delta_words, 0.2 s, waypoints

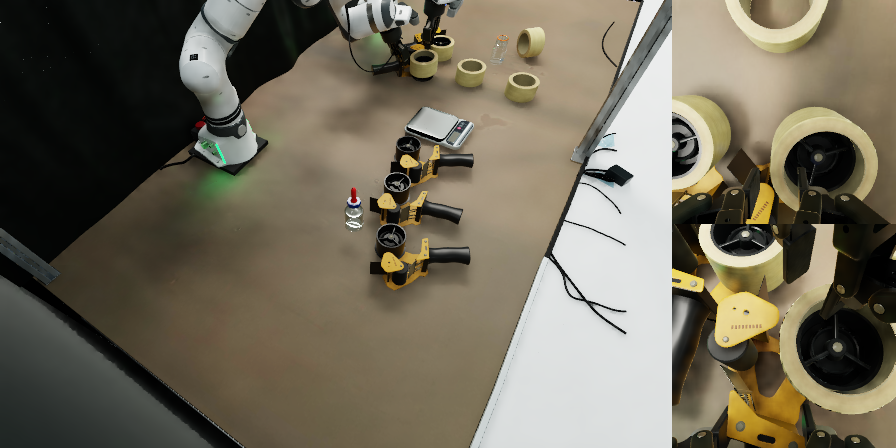R 208 807 1408, 39 91 17, 40 0 -92, 59. L 307 753 1413, -2 100 1, -45 0 -89, 36. Camera 867, -5 80 60, 100 6 0

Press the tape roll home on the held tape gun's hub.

R right 0 tipaway 0 close 40 L left 13 down 9 near 29 tipaway 3 tipleft 6 open 40
